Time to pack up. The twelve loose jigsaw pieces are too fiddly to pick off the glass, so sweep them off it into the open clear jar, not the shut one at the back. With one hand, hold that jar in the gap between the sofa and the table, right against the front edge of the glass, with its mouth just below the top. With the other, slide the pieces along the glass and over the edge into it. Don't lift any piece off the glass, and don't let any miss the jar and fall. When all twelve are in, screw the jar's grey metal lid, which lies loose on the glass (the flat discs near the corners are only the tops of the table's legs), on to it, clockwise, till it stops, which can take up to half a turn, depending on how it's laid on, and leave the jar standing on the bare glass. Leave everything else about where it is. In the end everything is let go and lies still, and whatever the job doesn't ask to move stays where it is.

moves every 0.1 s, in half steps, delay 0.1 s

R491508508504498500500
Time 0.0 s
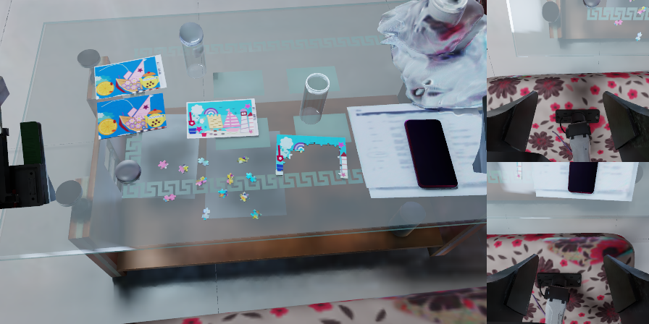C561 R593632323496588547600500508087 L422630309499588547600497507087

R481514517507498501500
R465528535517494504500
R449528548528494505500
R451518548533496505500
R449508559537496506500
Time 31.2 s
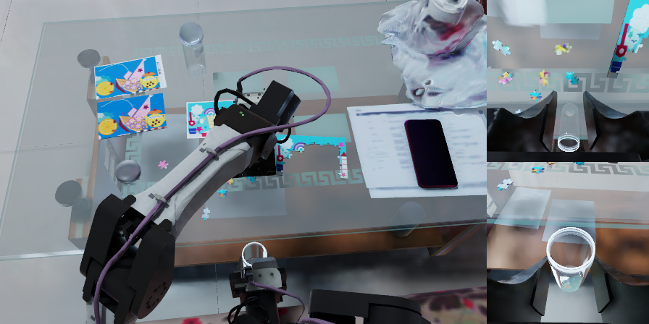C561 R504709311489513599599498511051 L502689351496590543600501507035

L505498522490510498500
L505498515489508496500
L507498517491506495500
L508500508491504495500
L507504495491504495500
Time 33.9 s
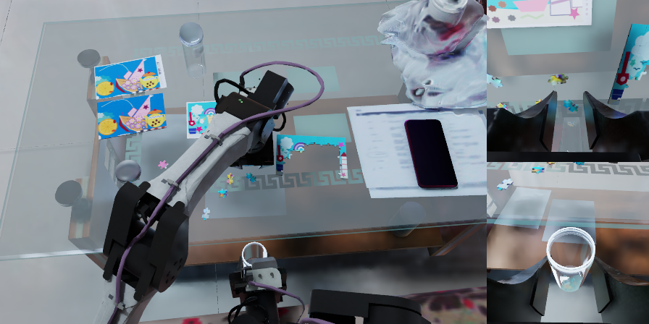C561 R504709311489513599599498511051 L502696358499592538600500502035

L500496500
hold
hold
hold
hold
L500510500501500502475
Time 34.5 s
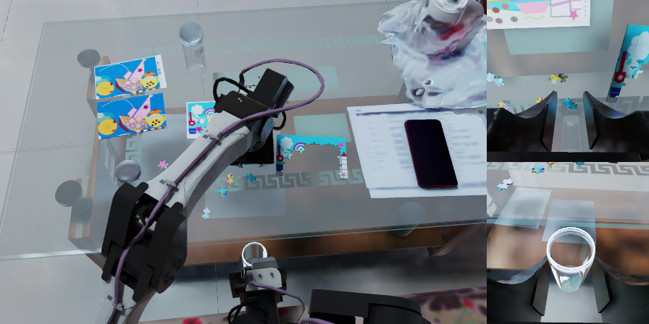C561 R504709311489513599599498511051 L502695358499592539600500502035

L499516498501500502475
L499520498501500502484
L501516502
L503512503
L503514501
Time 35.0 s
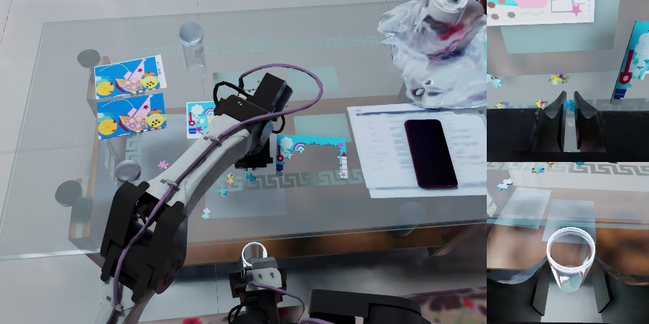C561 R504709311489513599599498511051 L501697357499592538600500502010

L501518497
L501520493
L501520487498498501500
L499520478
L500520470494498502500
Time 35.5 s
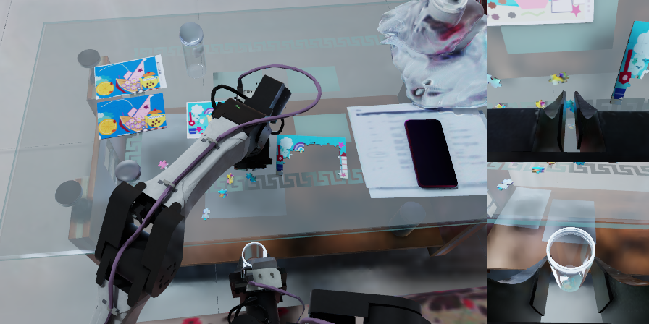C561 R504709311489513599599498511051 L501697357500591540600499502010

L500520459493500505500
L502520454491498504500
L504520450491498504500
L503520451493498503500
L503520451493498503500
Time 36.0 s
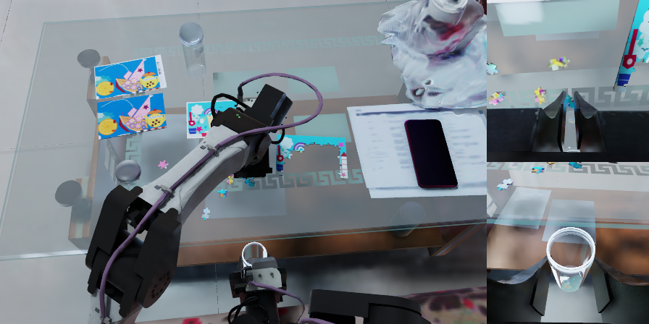C561 R504709311489513599599498511051 L501697351500592540600499501010

L503520451493496503500
L503518453493496503500
L502518454493496503500
L501518452493496503500
L501518452493496503500
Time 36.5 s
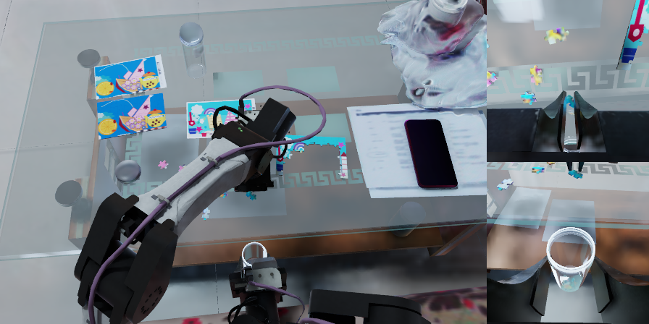C561 R504709311489513599599498511051 L502697344500592538600499501010

L501518452493496503500
L502518454493496503500
L502516454493496503500
L501516452493496503500
L501516452493496503500
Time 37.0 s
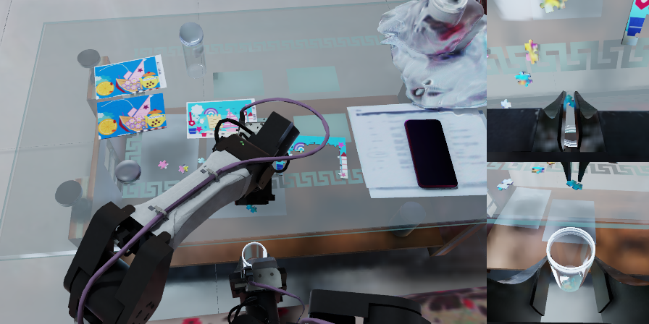C561 R504709311489513599599498511051 L502697337500593537600500501010

L501516452493496503500
L499516452494496502500
L499516452494496502500
L499516452493496503500
L502516454493496503500
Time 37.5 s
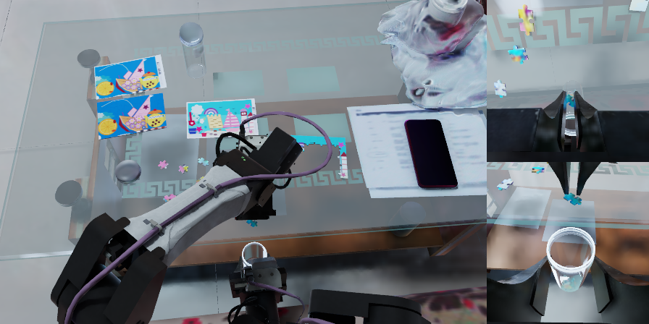C561 R504709311489513599599498511051 L502697329500593536600500501010

L500516454493496503500
L498516451493496503500
L498516451493496503500
L498516451493496503500
L499516452493496503500
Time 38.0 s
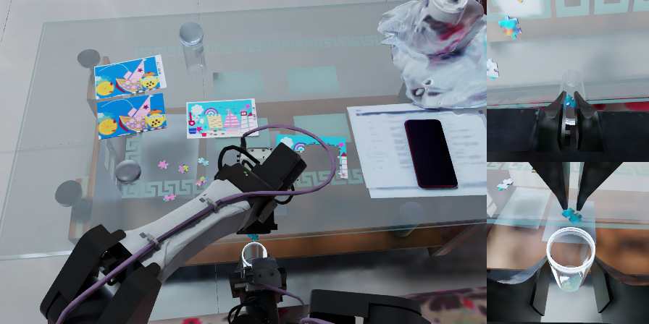C561 R504709311489513599599498511051 L503697322500594535600499501010

L498512455493496503500
L499510457493496503500
L498506460494496502500
L497500462494496502500
L495496469496496502500
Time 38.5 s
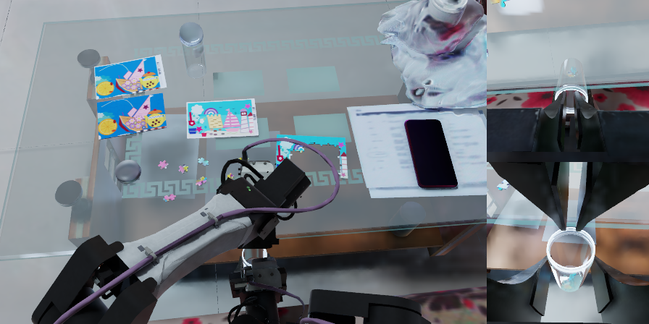C561 R504709311489513599599498511051 L503697315500594533600500501010

L496496476497496503500
L494498481495496504500
L493500483493496505500
L491494489493496505500
L492486491494496507500
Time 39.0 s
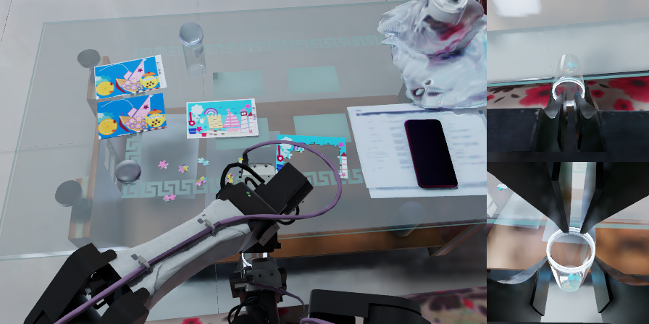C561 R504709311489513599599498511051 L504695313502594534600498501010

L491478504496496506505
L494470520497496503505
L493466549501494502510
L487472571500494504507
L480486570499494507500
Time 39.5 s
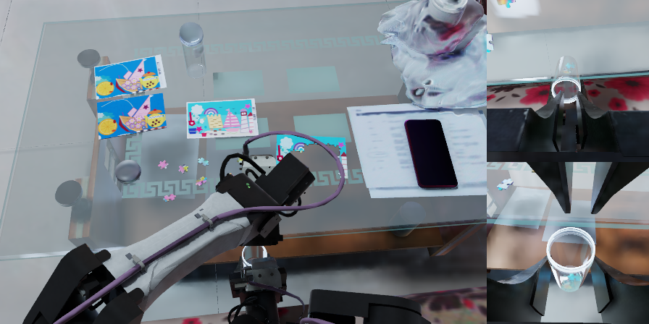C561 R504709311489513599599498511051 L505690317503593537600496502019

L478508570497496512505
L474526566494498516505
L476528569494498516500
L473522579497496514505
L473518584499494513505
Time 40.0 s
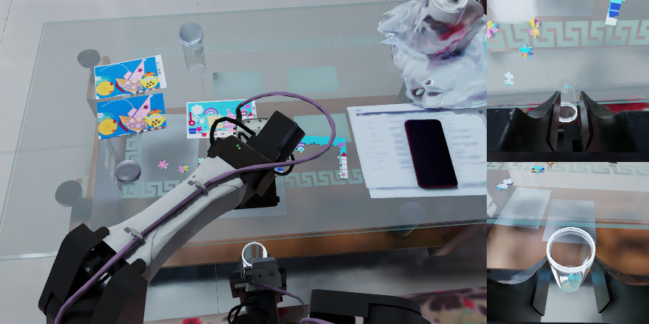C561 R504709311489513599599498511051 L503685333503591541600494506026

L475520578499494513500
L472524580497494514505
L470528581498494516505
L469530574496494517500
L468536571496496517500
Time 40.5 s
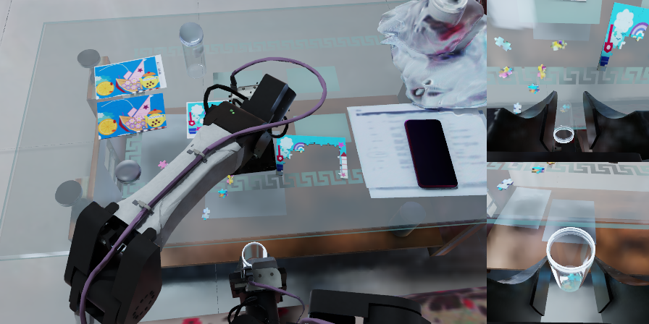C561 R504709311489513599599498511051 L502682350502589546599493509034

L468540566494496516500
L469548564492498517500
L468552557489498516500
L469554535487498516500
L470560522485500515500
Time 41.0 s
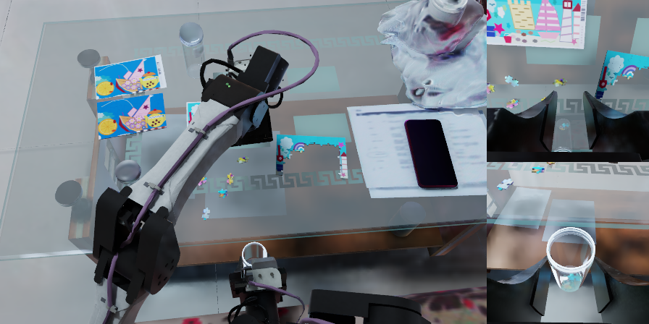C561 R504709311489513599599498511051 L501682365501587550599493510034

L472562512485500515500
L476560510486500513500
L479564502486498513500
L479566496488498512500
L482566493489498509500
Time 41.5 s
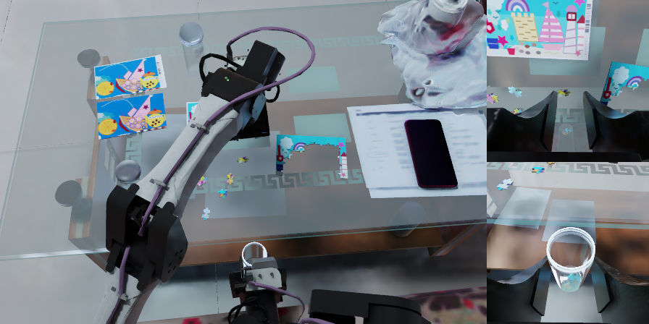C561 R504709311489513599599498511051 L500684369499587548599495510034

L483568492489498509500
L487550499494498507500
L493530509
L494524511
L493516509
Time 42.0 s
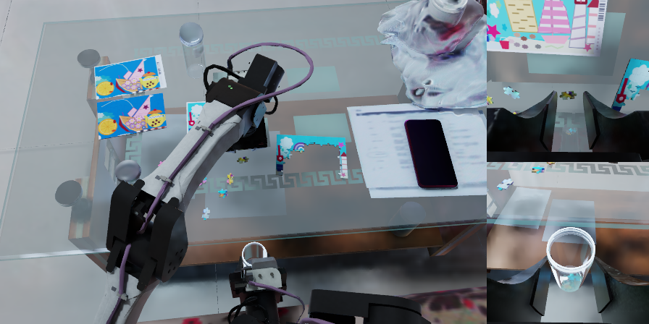C561 R504709311489513599599498511051 L498693366496590543599500510034

L495506513
L494506511
L493506509
L493506509
L492506508
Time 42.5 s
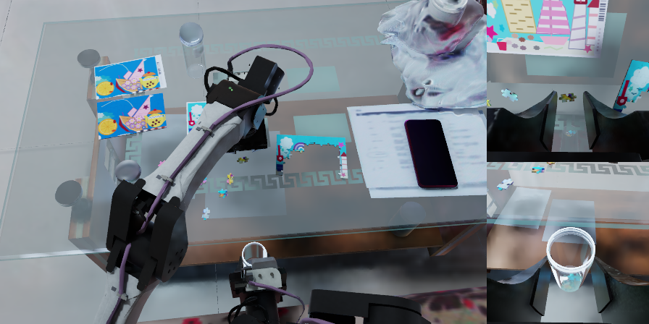C561 R504709311489513599599498511051 L498693366496590543599499510034

L492506506
L492506506
L493508503
L494508502
L498506501
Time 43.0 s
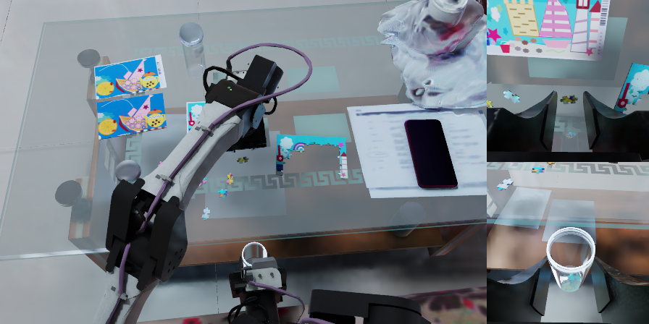C561 R504709311489513599599498511051 L498693367495590544599500511034

L500508500
L499508498
L501508497
L502506499
L499506498
L500506500
L500506500
L502506499
L502506499
L501510497498500501475
L501516497498500501475
L501518497498500501485
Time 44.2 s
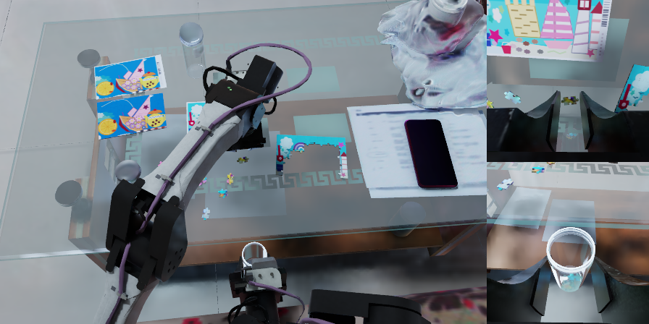C561 R504709311489513599599498511051 L497693367495589544599500511018

L501522497
L500526496
L499530494
L499526494
L502522495
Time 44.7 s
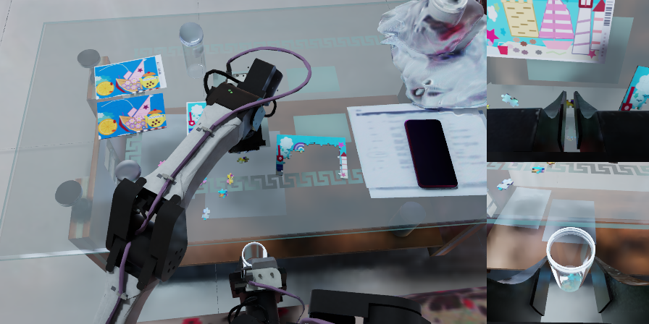C561 R504709311489513599599498511051 L497696367495590544599501511010

L503516492
L503518488
L505518481
L504518474
L505518465496500500500
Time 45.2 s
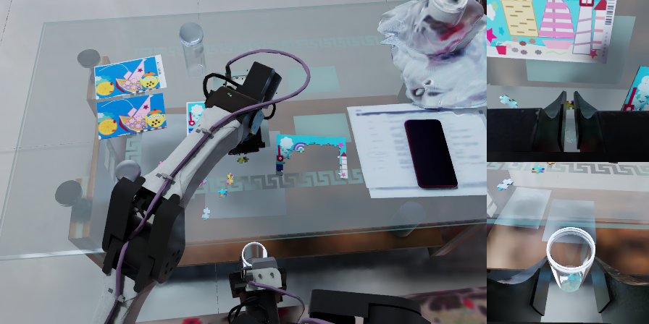C561 R504709311489513599599498511051 L497697367495589545599499511010

L503518457492500501500
L503520446490500502500
L503520437488500503500
L506520428484500503500
L507520421482500504500
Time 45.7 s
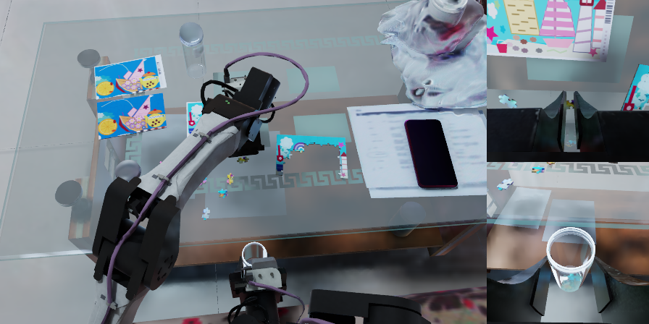C561 R504709311489513599599498511051 L497697366496587549599498511010

L509520415479500502500
L509520411479502502500
L510520408478502501500
L510520408477502501500
L510520408477502501500
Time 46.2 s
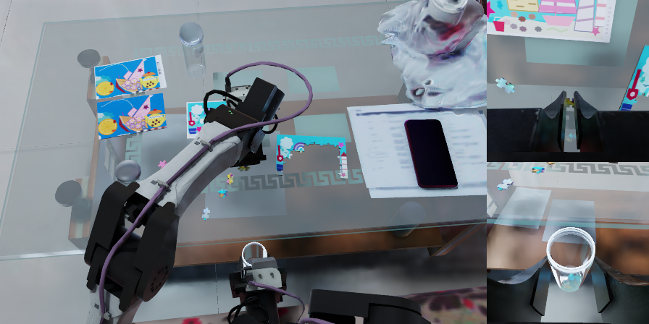C561 R504709311489513599599498511051 L498697360495587549599499512010

L510520408477502501500
L509520405476502500500
L508520403476502500500
L509518405476502500500
L509518405476502500500
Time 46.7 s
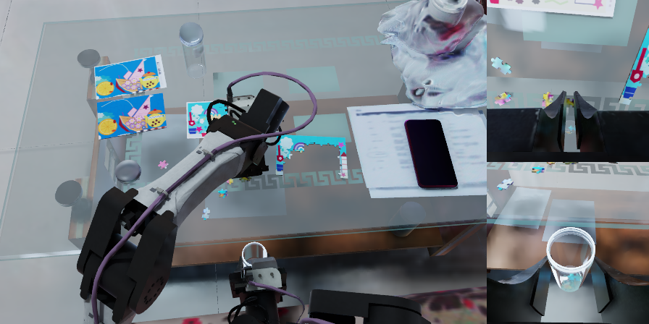C561 R504709311489513599599498511051 L498697354494588548599499513010

L509518405476502500500
L507518401476502500500
L507516401476504500500
L507516401476504500500
L508516403475504498500
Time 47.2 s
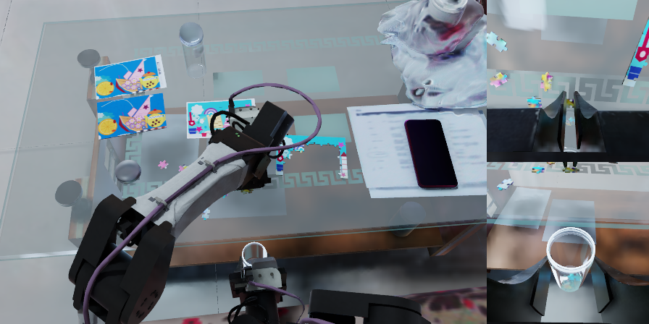C561 R504709311489513599599498511051 L499697347494588547599500513010

L508516403475502498500
L507516401475502498500
L507516401475502498500
L506516399473502499500
L504516400474502500500
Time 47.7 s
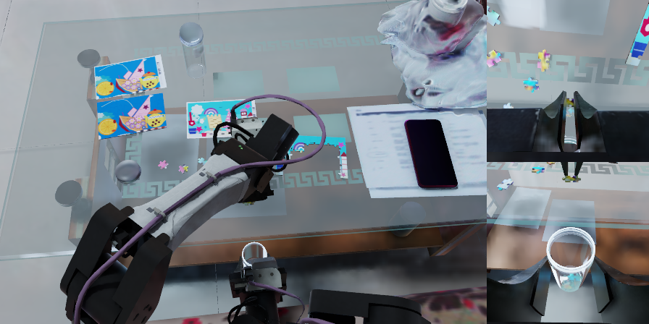C561 R504709311489513599599498511051 L500697340495589545599500513010

L504516398474502500500
L503516396474504500500
L500516395474504500500
L499516398474502500500
L499516398474502500500
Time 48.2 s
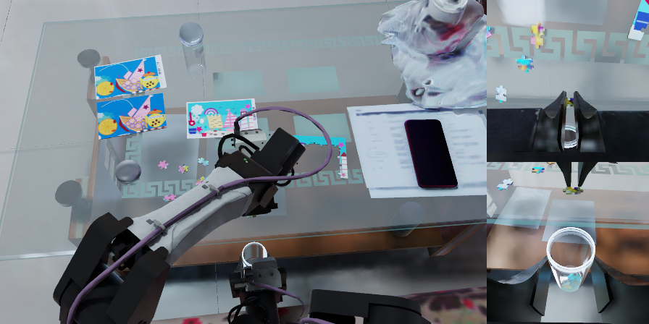C561 R504709311489513599599498511051 L502697333495590544599499512010

L497516399474502500500
L497516397472502501500
L497516397472502501500
L496512399472502501500
L494510400475502502500
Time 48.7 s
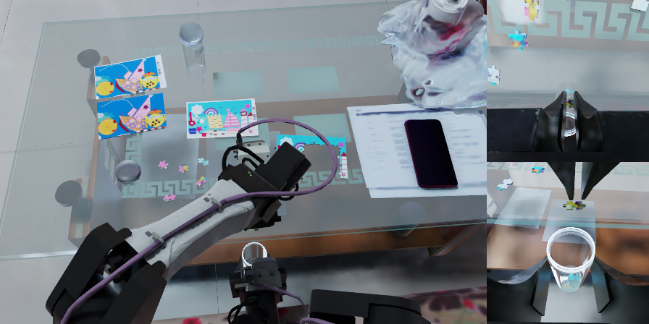C561 R504709311489513599599498511051 L504697327496590543599499512010

L491506404475502502500
L490504406477500501500
L489500415477500501500
L488498422479500502500
L488494431479500502500
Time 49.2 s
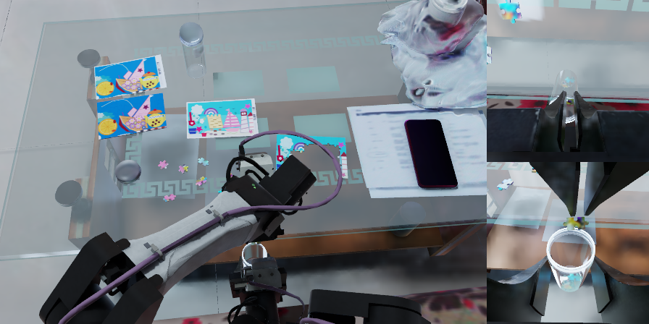C561 R504709311489513599599498511051 L505697320496591540599499512010

L488490438481500502500
L486482443483500501500
L487474449483502501500
L486468463485502500505
L490458482488502498505
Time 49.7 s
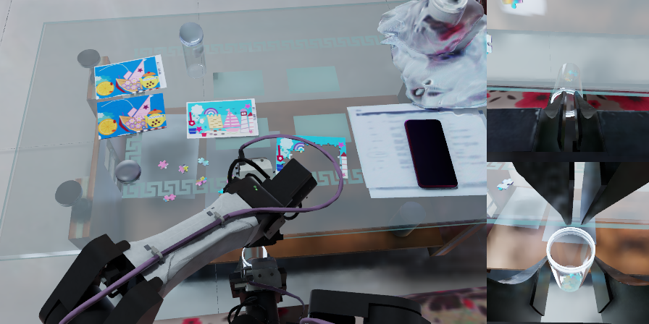C561 R504709311489513599599498511051 L503697317494593536599501512011

R500500496 L484450513491504495511
R501500493 L474448540495506493508
R501500493 L467462534494506496505
R501500493 L457476532491510500507
R501500493 L459482531489514500507
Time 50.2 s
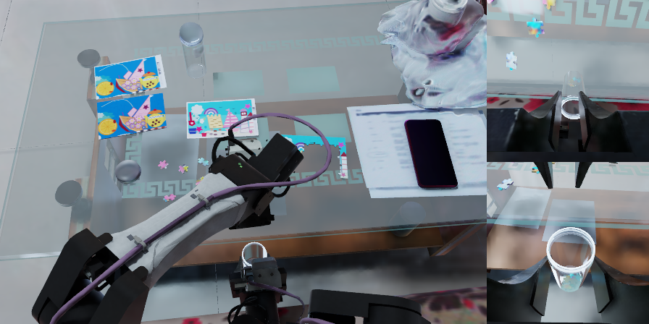C561 R504709311489513599599498511051 L499691325496593537599500512023

R501500493 L463484531491514500505
R501500493 L459490542491514500507
R501500493 L460494544491516500506
R501500493 L473494533490516498500
R502500495 L483498536490514498500
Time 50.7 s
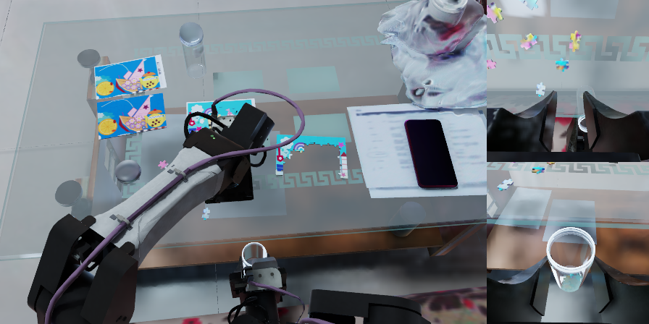C561 R503709311489513599599498511051 L490689337496593537600501508035

R506500498 L496500532490512498500
R506500498 L505502522491510495500
R506500498 L502506514489508496500
R506500498 L502504510489506496500
R504502498 L507502517491506495500
